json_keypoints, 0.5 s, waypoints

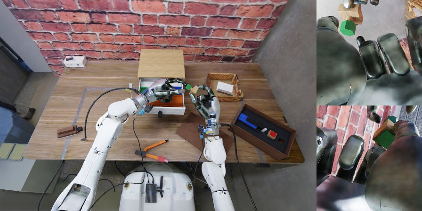R 538 -146 309, 33 67 66, -88 48 -5, 31, tips 41 -140 240, 42 -183 241, 32 -140 150, 53 -143 143, 67 -149 120. L 549 -101 318, -18 -95 26, 87 -28 -40, 41, tips -9 141 240, -8 193 238, 4 149 142, 22 154 133, 41 162 118. Camera 148 3 833, 52 0 -85, 1 -100 0
{"right": {"points": [497.7, -226.2, 229.6, 560.0, -158.1, 310.5, 515.1, -133.5, 308.2], "thumb": [41.3, -140.4, 240.0], "index": [42.2, -182.8, 241.1], "middle": [31.6, -140.0, 149.7], "ring": [53.2, -143.5, 142.6], "little": [67.0, -149.1, 119.7]}, "left": {"points": [571.5, 13.4, 287.3, 576.2, -109.1, 305.7, 522.6, -92.0, 330.3], "thumb": [-9.1, 140.7, 239.7], "index": [-8.3, 192.8, 237.8], "middle": [4.0, 149.4, 142.2], "ring": [22.1, 153.6, 132.6], "little": [41.0, 161.7, 117.7]}}

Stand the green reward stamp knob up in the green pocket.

{"right": {"points": [497.7, -226.3, 229.4, 546.3, -150.8, 309.6, 528.8, -141.2, 308.7], "thumb": [41.3, -140.3, 240.1], "index": [42.2, -182.7, 241.1]}, "left": {"points": [576.1, -1.3, 290.1, 582.1, -124.0, 309.1, 525.9, -105.8, 334.8], "thumb": [-8.9, 141.2, 239.6], "index": [-8.1, 192.1, 237.7]}}
